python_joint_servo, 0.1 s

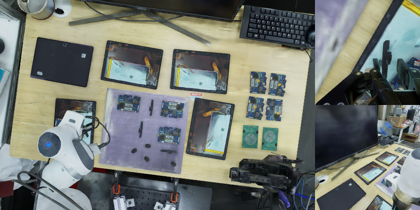R joints 24 16 13 -144 -8 161 11, 370 286 35, 0 1 -100, -53 85 1, 33. Camera 522 1 1103, -1 0 -100, 13 -99 0
arm.servo_j([0.415, 0.275, 0.220, -2.505, -0.146, 2.803, 0.188])
arm.gripper.move(0.033)

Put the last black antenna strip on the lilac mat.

arm.servo_j([0.414, 0.279, 0.218, -2.496, -0.157, 2.793, 0.201])
